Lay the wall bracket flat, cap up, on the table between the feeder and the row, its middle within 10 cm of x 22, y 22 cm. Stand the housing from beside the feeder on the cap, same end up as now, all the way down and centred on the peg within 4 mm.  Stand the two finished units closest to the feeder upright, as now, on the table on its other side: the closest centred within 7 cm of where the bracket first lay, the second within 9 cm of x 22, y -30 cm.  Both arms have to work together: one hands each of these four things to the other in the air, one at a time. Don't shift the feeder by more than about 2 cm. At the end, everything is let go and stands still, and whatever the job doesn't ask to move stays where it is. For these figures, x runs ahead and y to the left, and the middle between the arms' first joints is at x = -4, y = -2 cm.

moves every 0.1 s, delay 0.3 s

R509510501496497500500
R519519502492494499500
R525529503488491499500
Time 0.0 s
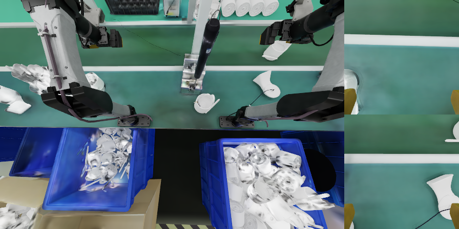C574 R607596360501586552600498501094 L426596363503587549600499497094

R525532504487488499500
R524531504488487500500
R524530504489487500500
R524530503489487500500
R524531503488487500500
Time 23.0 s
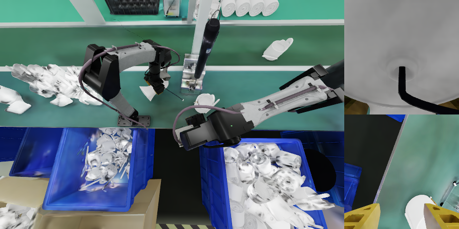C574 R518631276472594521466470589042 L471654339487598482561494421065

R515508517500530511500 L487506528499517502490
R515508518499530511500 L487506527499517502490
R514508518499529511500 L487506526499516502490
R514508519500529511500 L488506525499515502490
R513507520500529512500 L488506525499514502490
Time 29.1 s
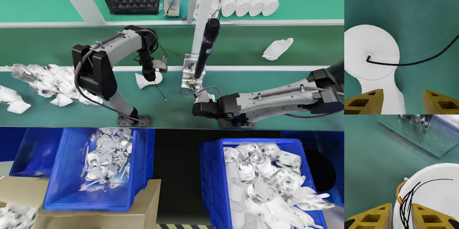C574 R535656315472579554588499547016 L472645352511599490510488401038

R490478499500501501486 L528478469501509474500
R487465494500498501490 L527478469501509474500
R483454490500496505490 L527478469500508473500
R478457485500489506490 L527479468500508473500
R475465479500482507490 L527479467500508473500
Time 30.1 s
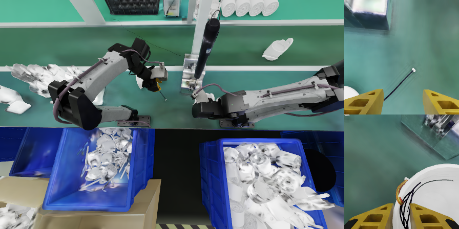C574 R531647308468583547579496561014 L485634332559580490490496401038

R480480474501471504490 L522473467498510474500
R481482474501471504490 L520473467497511475500
R480482474501470505490 L518472466496511476500
R481483475501470505490 L516472465496512477500
R483485474501470504490 L514472464496513477500
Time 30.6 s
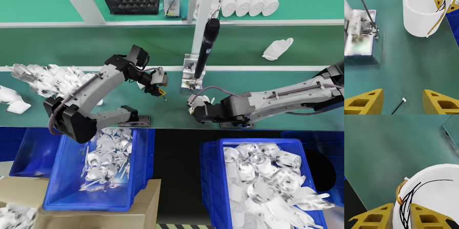C574 R525645299455583533555497584014 L493629324577562487479505402038

R484486475501471504490 L513474464495513479500
R485487478501474504490 L511477465494513482500
R486487481501477504490 L509481468494511486500
R489488486500484503490 L505485476494508490500
R489489488500487503490 L505490481493506494500
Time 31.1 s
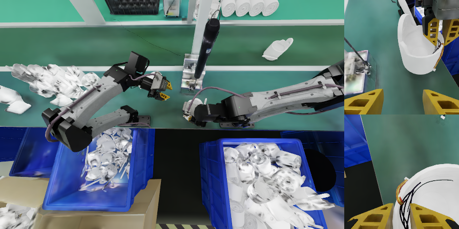C574 R519643291445582515524498597014 L498621314588542478470516406038

R488488491500489504490 L507493484494504496500
R487487492500490504490 L508495485495504497500
R487486493500491504490 L506497486495503499500
R487485493499491505490 L506498489496502499500
R485483493499491506490 L506499491497501499500
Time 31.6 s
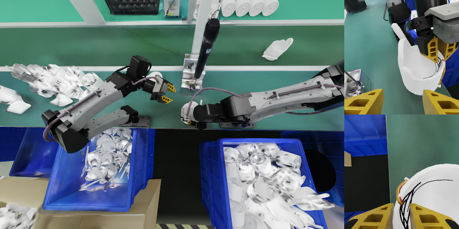C574 R517644286444583505505498600014 L502619309590533472465518408038

R485482493499492506490 L506499492497501500500
R487482494499494505490 L503498493497500500500
R487481496499496506490 L501498494
R487480497499498506490 L500498494
R488481497499498506490 L499496494
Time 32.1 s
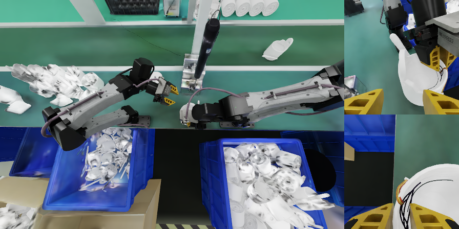C574 R516645284445583499495498600014 L505619307590531470464517408038

R488481498499499506490 L499495494
R491485498499499505490 L499495494
R495491499500500503490 L499496494
R498495499 L500497496
R499497500 L500498497
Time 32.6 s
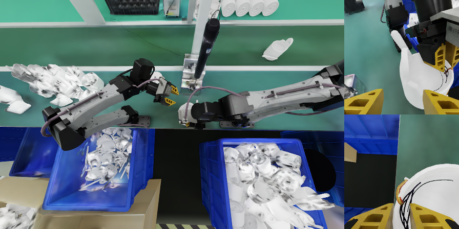C574 R514642284443582497493498600014 L505620307590532471465515408038

R499497499 L500499498
R500498499
hold
hold
hold
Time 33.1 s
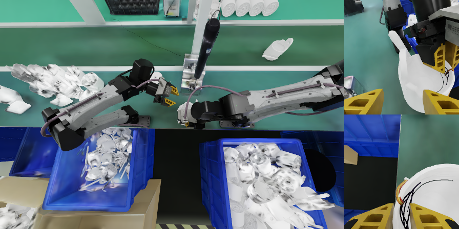C574 R513640283441581497493498600014 L505619306590531470464515408038

hold
hold
hold
L507502498
L514505495
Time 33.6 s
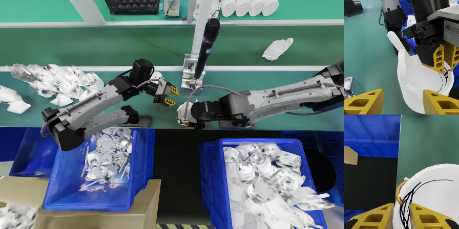C574 R513640283441581497493498600014 L505619306590530469464515408038

L518510494499498501500
L520515497497495503500
L513514503497494505500
L507513507497493506500
L503508509499494504500
L502506507499495503500
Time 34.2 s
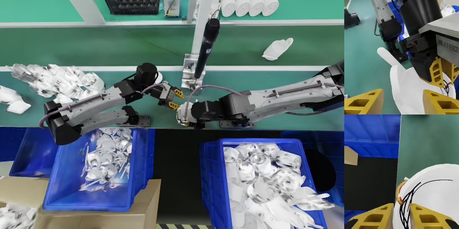C574 R513640283441581497493498600014 L511619301590526465460520411038

L502505507500496502500
L502505506500496502500
L502504505500497502500
L501503504
L504502501
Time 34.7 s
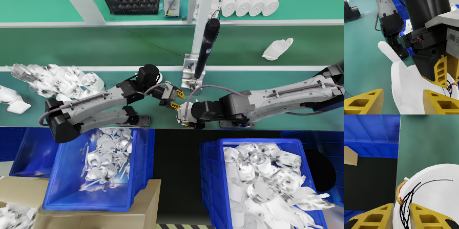C574 R513640283441581497493498600014 L512620302591528468462517409038

L506502499
L509503497
L509505496
L510506496
L510506497
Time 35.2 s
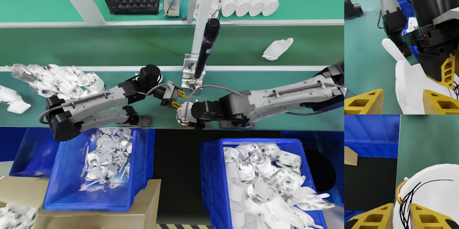C574 R513640284441581497493498600014 L514621303591529470464517408038

L508505497
L507505498
L507504498
L508504498
L506503498
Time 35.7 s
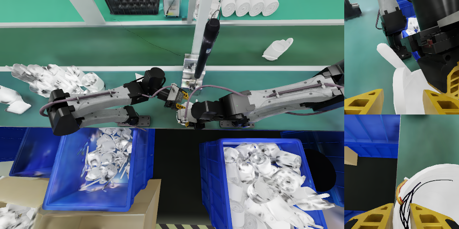C574 R513640284441581497493498600014 L518623302591529469464517408038

L504502499
hold
hold
hold
L500499499500500500462
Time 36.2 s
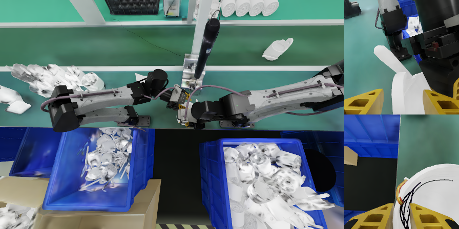C574 R513640284441581497493498600014 L520624301591529470464516408038

L501499499500500500462
L501499499500500500481
L501499499500500500481
L501499499500500499481
hold
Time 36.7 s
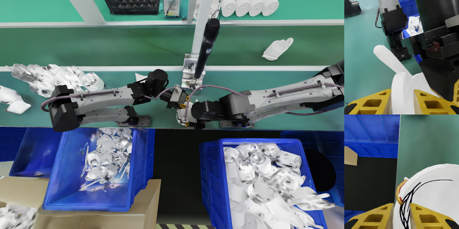C574 R513640284441581498493498600014 L521625301591530470465516408019

hold
hold
hold
hold
R499500501500500501514
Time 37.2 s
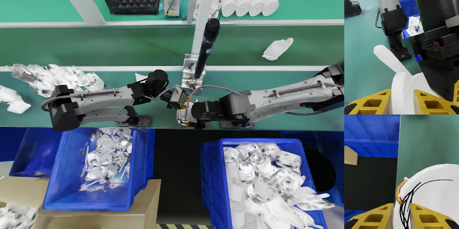C574 R513640283441581497493498600014 L521625301591529470465516408019

R499500501500500501513
R499501501500500500511
R502504500
R502504500
R502504500
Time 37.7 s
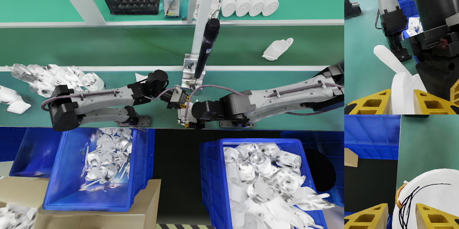C574 R512639283439580497493498600026 L521624301591529470465516408019

R502504500
R502504500
R503494498
R505484495
R508471493
R509461491499500505500
R506468494499501506500 L490496510500494502490
R499478496499501506500 L480493520500487504490
R498491506500506508500 L475485530502481502490
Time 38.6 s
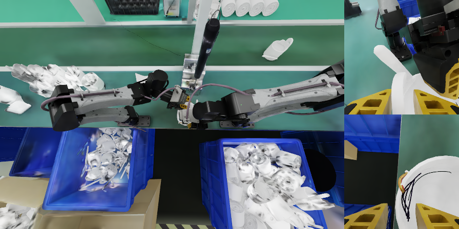C574 R516637283445583498492498600026 L521624301591529470465516408019

R500496513502511512500 L475479535504478499490
R502499521503515515500 L476480538503476499490
R506505526503518514500 L477480540502474499490
R506506528504518513500 L478479541502474498490
R506505529504518512500 L478477543503473498490
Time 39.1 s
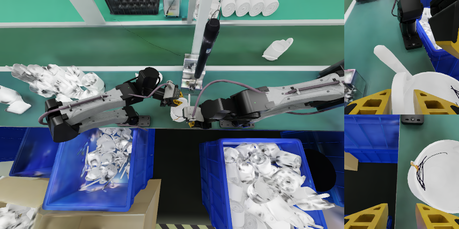C574 R516630284434575501497497600026 L511624308593535487481512403019

R506503530503519512500 L478476543503473497490
R506502530503519512500 L478474544504473497490
R507502528503518511500 L477473544504473497490
R508502528503517510500 L476474544503473497490
R508502526503516510500 L475475544503472497490
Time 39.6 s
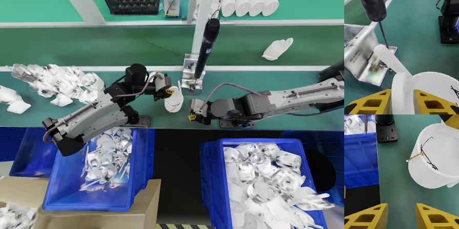C574 R517630293422560517517494598026 L500622323591537518515512402019

R507502525503516510500 L474475544504472497490
R507503523503515509500 L473475543504472497490
R507503522503514508500 L472475544504472497490
R508503520503513507500 L471474544505473497490
R508503519502512507500 L469474543505473497490
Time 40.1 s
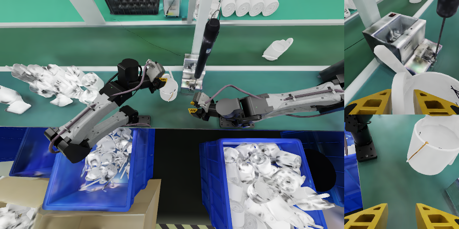C574 R518628301418546533535495593026 L490619339579538548547512412019

R508504518502511507500 L468477542505473497490
R508504516502511506500 L467477541505473497490
R508505514502510505500 L465477540506473497490
R507504512502509505500 L464477537506473497490
R506504509501507503500 L472478527505480498490
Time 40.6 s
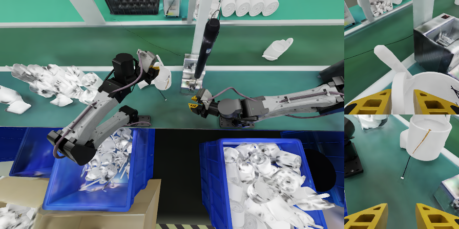C574 R519628308418536545547496588026 L478616353560536571572513432019

R506505508501506502500 L475482522505482498490
R505504507500505503500 L477482520506484498490
R505505506500504503500 L478486519506485498490
R504505505500504502500 L481490516504487498490
R504504505500503501500 L486496510503491499490
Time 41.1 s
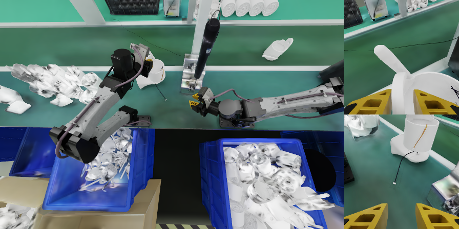C574 R520627311420530552554497584026 L467616363540535585587514453019

R504504504 L490502506502494499490
R503504503 L493505504502495500490
R503504503 L494508502501496500490
R503503503 L495507502501496500490
R502502502 L496507502501497500490
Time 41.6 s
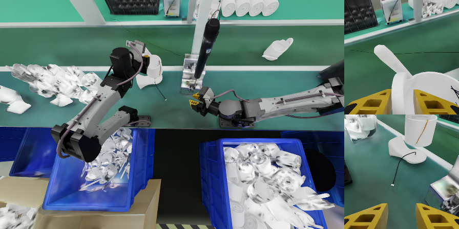C574 R521628312421528554555497583026 L463615367532531590592514462019

L496505502501497500490
L496503502
L496500502
L496498502
L496498502
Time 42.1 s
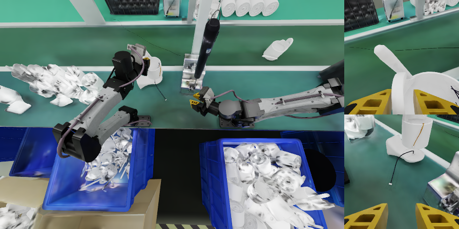C574 R521629312421528555557498582026 L462619367531531590592514464019

L496498502
L497498502
L498499501
hold
hold
hold
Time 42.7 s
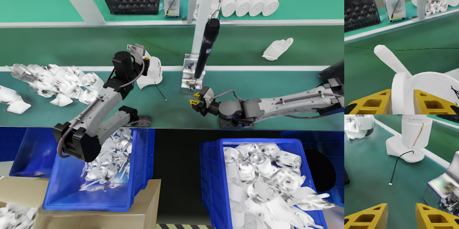C574 R521629312421528555557498582026 L462619367529530591593514465019

hold
L500510500
L500519500
L500521499
L500521499
L500515500
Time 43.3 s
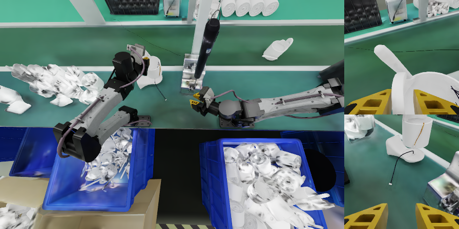C574 R521629312421528555557498582026 L461619367529528591593515466019

L500514499
L500511499
L500506499
hold
hold
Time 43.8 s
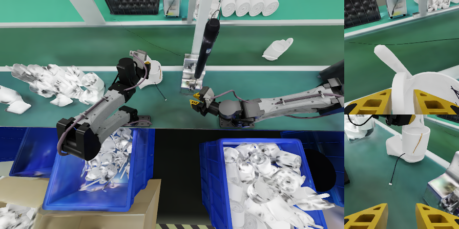C574 R521629312421528555557498582026 L461627367529530591593515466019

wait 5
L500502500
L500504500
L500506500
L500507500
L500507500
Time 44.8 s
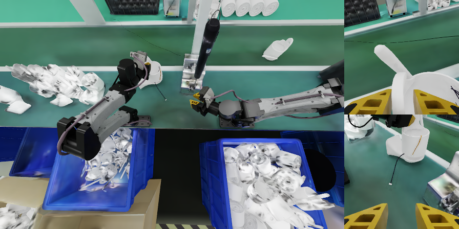C574 R521629312421528555557498582026 L461628367529530591593515466019

L500507500
L500507500
L500506500
L500504500
hold
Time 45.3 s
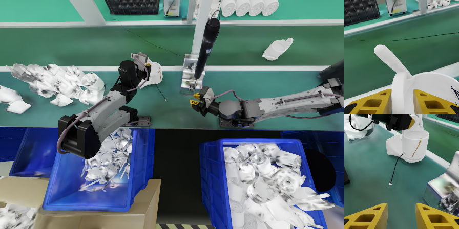C574 R521629312421528555557498582026 L461630367529530591593515466019

hold
hold
L500501500499500500523
L500500500499500500523
L500500500500500500519
hold
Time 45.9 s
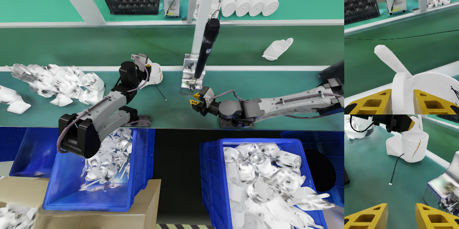C574 R521629312421528555557498582026 L461631367529530591593514466021

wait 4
L500488499
L500475498
L498457495
L497442493506500498500
L485450493503497501500
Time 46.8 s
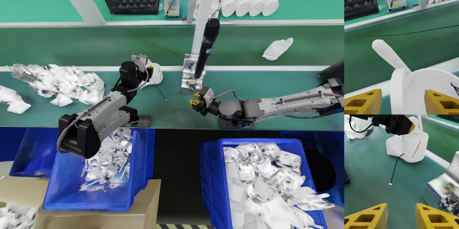C574 R521629312421528555557498582026 L461633366528534590593514465041

L474461497500495505500
L465474502497493508500
L464482503495494510500
L464487503493496511500
L464488503492498511500
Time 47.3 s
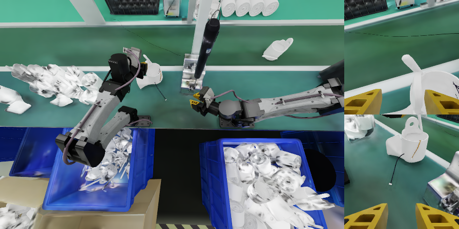C574 R521629312421528555557498582026 L453621363521540589595515471041

L464490503491500511500
L466489503491503510500
L466487504491505510500
L467487505491507510500
L467487505491509509500
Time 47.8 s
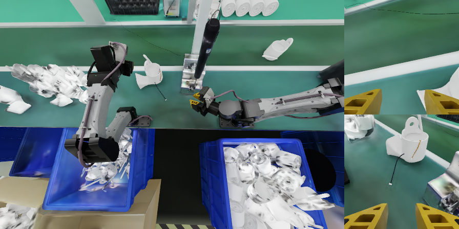C574 R521629312421528555557498582026 L434620362503556583596522481041

L466488504490510508500
L466486506491512507500
L466487507491513507500
L465489507492514507500
L465490507492514506500
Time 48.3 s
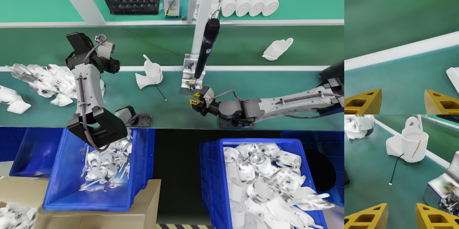C574 R521629312421528555557498582026 L417621362497573568594524477041

L464490507492514505500
L463490507492515505500
L461491507492515505500
L461492507492515505500
L460493506492515505500
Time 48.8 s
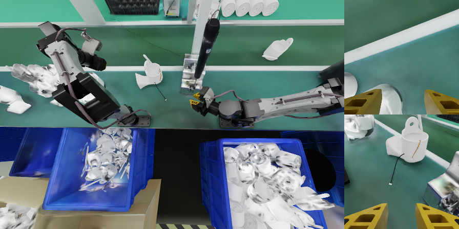C574 R521629312421528555557498582026 L400620361501585553591521465041

L459494505492515505500
L457496503493515506500
L456498502493514506500
L457500499492514507500
L457501498492513507500
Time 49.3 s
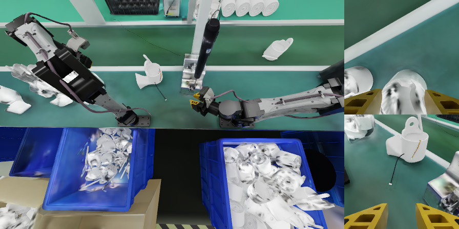C574 R521629312421528555557498582026 L384620362507592539585515450041

L470501498494510506500
L475505495494510504500
L479508492493509502500
L478510492492509501500
L488513493493507500500
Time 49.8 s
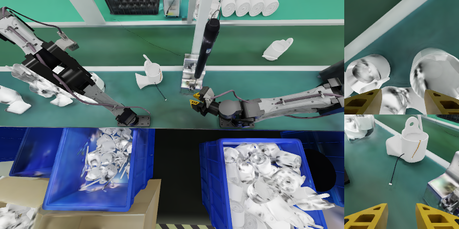C574 R521629312421528555557498582026 L368621361506596528578513439041

L497512495495505499500
L503510496497504498500
L506512496497503497500
L508513496497502496500
L507511496497502497500
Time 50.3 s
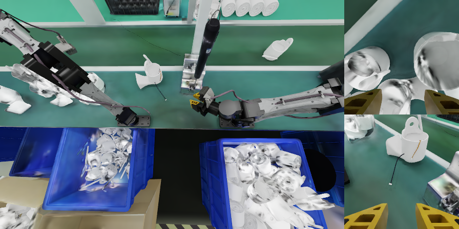C574 R521629312421528555557498582026 L364624358508598521574508433041

L506509497498502498500
L506508498498502498500
L505505498
L504502499
L504501500
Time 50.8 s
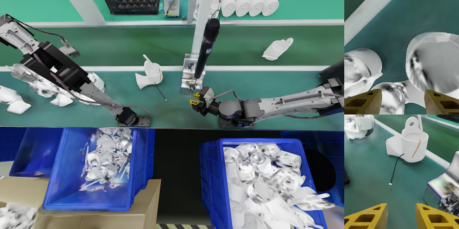C574 R521629312421528555557498582026 L365628356512598517574502433041

L504501500
L503501500
L502500500
hold
hold
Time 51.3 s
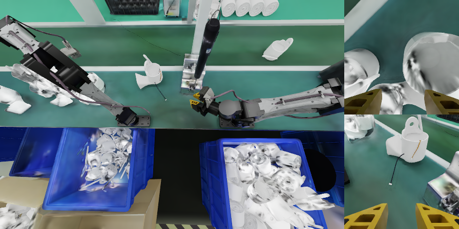C574 R521629312421528555557498582026 L366630356514598516574501432041

hold
hold
hold
hold
hold
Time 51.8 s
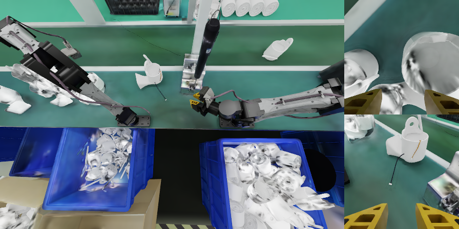C574 R521629312421528555557498582026 L366630356514598516573501432041

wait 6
L502507500
L504516500
L506523500
L507525500
L506521500
L504516500
L503512500499498498500
L502512501498498498500
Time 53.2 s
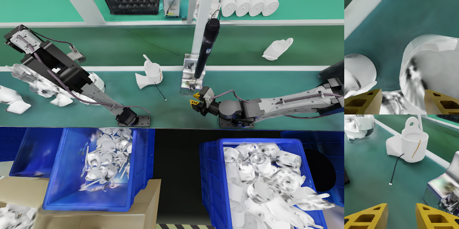C574 R521629312421528555557498582026 L368637356513598516572502431041

L503517502498498498500
L503523503497499497500
L503520500497499497500
L501514500497498497500
L501512499497498497500
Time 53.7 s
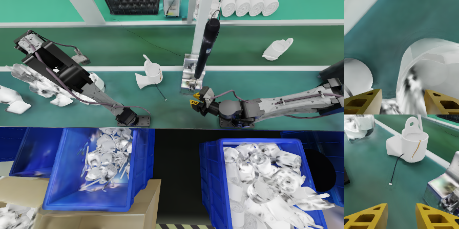C574 R521629312421528555557498582026 L369642357513598516572502430041

L500511499498498497500
L501511499498498497500
L501511499498498497500
L500510500498498497500
L500509500498499498500
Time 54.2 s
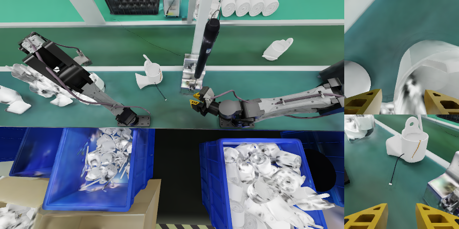C574 R521629312421528555557498582026 L369644357513598515572501430041

R494496500501497496540 L500506500499499498460
R489492499501493491540 L499502500500500499460
R484486497502490487540 L500501500500500500482
R478476495502487489528 L500501500500500500484
R477476493502485489517 L501490506500500500484
